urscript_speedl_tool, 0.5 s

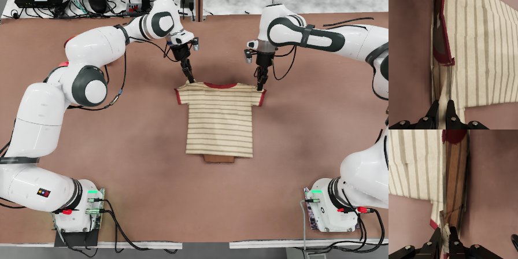R 296 980 589, -3 83 -56, 3 56 83, 12. L -32 956 621, 31 78 -54, -3 -56 -83, 12. Camera 1036, -2 93 36, 100 2 0

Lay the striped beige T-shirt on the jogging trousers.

speedl(in_tool([-0.002, 0.001, -0.001, 0.00, 0.01, 0.00]), a=5) # right
rq_move(255) # right
speedl(in_tool([0.000, 0.000, -0.001, 0.00, 0.00, 0.01]), a=5) # left
rq_move(255) # left
